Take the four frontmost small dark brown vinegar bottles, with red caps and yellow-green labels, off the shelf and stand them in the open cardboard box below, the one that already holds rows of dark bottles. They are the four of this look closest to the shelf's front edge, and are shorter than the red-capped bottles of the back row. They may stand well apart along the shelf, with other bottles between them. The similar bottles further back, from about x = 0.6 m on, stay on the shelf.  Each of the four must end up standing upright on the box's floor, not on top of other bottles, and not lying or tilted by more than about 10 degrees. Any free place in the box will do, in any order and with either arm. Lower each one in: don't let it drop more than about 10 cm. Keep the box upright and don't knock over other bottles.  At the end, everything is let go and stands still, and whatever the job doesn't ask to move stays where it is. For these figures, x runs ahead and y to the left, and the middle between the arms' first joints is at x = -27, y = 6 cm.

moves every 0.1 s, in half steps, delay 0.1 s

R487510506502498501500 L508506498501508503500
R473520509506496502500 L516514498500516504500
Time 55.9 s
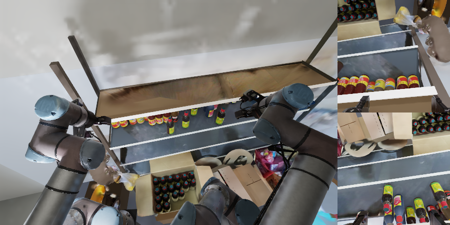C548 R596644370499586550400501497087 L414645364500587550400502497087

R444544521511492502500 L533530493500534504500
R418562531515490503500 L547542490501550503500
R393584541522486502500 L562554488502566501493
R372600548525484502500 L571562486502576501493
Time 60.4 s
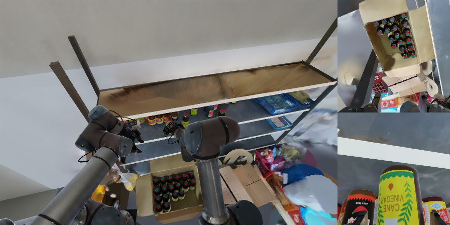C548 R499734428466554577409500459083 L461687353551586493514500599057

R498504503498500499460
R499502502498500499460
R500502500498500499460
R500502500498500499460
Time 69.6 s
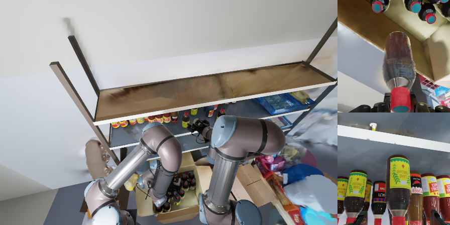C548 R541714421463544582409500459087 L512803318546577456569500573029

R465594570491500496500 L498684503
R462588573489500495500 L497702501
R462578573489500495500 L496710500
R466564568491500496500 L496714500
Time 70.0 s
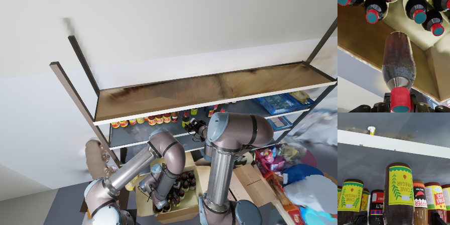C548 R538724428464548580409500459087 L512824318546577456569500573029

R468552565491500496500 L496716500
R470544562492500497500 L497700498
R472538558492500497500 L497682498
R474534555492500497500 L497644498
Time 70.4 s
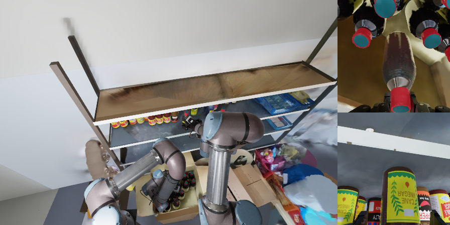C548 R534731437465552578409500459087 L512852318546577456569500573029

R476530549494500498500 L497612498
R482522536495500497460 L498574499500500500528
R487516525497500498460 L498546499500500500528
R490510515498500499460 L498524499500500500528
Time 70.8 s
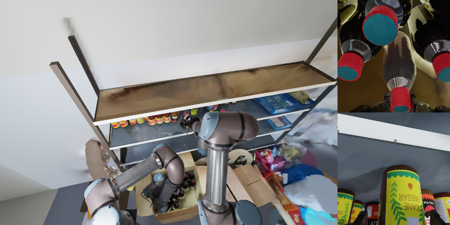C548 R531734442465554577409500459087 L512864318546577456569500573029

R495508508 L498512499500500500528
R497506505500500500460 L498506499500500500523
R498504503500500500460 L498504499498500499507
R497504501500500500460
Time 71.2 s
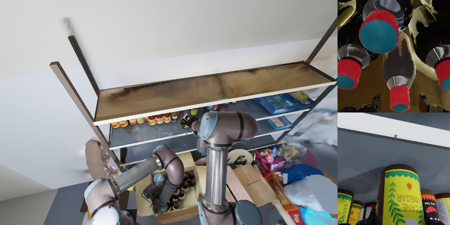C548 R531734443466554577409500459060 L512866318546577456569500573057

R497504501500500500460
R498504499499500502460
R498504499
R498504499
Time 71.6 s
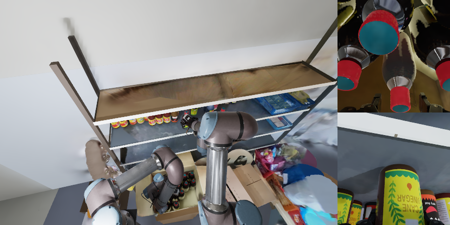C548 R531734444466554577409500459060 L512866318547576456569500573057

R498504499
R498504499
R500504500
R499496497 L499480502
R500486496 L498458503
R507474481 L493414507
R513462468 L492376512
R526452445 L486338517
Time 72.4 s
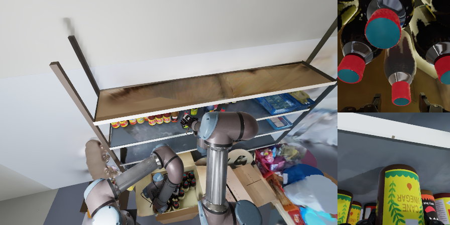C548 R531734442465555576409499459060 L511862318547576455569501573057

R535448427 L483312520502498501500
R528456404501496498490 L473296523
R519464389501492498490 L468288524500494500500
R493472381503484499490 L460286529500492500500
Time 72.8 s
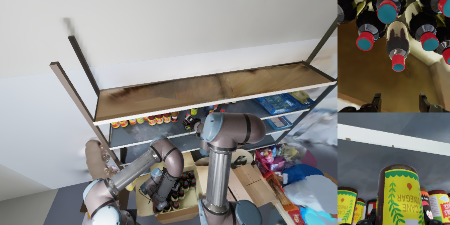C548 R534729434465555576409499459060 L509841320547577456568500573057

R469480378503476499490 L453286532500492500500
R447486378503470499490 L450286534500490500500
R432488380503466499490 L446286536500490500500
R424490382503464499490 L443288537501488498500
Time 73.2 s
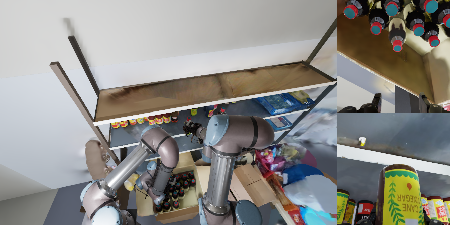C548 R530727418457555572414499449060 L504813325548577457566501576057

R420490384503464499490 L443288537501488498500
R415492384503462499490 L441288536501488498500
R415492384503462499490 L441288536500488500500
R415494384500462500490 L441288536500488500500
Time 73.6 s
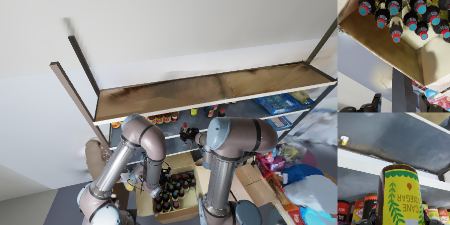C548 R521726404447555565422500437060 L497787330551576460562500579057

R415494384500462500490 L441288536500488500500
R415494384500462500490 L441288536500488500500
R415494384502462501490 L441288533500488500500
R415494384503462499490 L441288533500488500500
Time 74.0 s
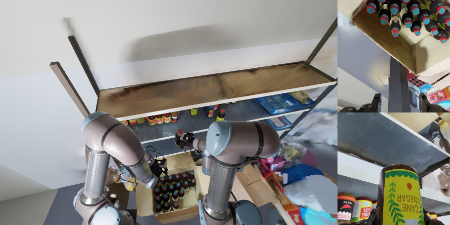C548 R512726392439555557432499427060 L491765334552576462558500581057

R415494384503462499490 L441288533500490500500
R416494387503464499490 L441288536503490499500
R419494389502464501490 L441288536503488499500
R426494400500468500490 L447286542503488499500
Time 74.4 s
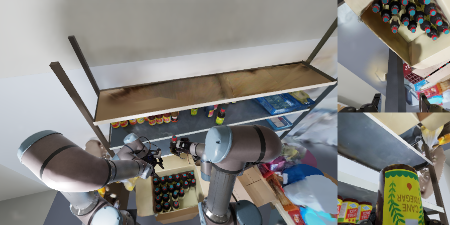C548 R502725378431555547444500417060 L484740339554576465554501584057

R434496410500470500490 L452286545502488501500
R447496428500476500490 L481296564500490500500
R457496441502480501490 L505304581500490500500
R471496460503486499490 L542336598500492500500
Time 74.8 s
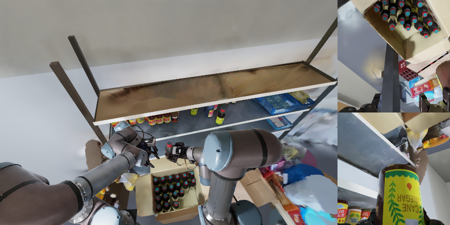C548 R494725367425555538454499411060 L479715345555577468550500587057

R483496475503492499490 L570366609
R490496486 L578404600
R494498494 L580436587
R497498498 L560462562
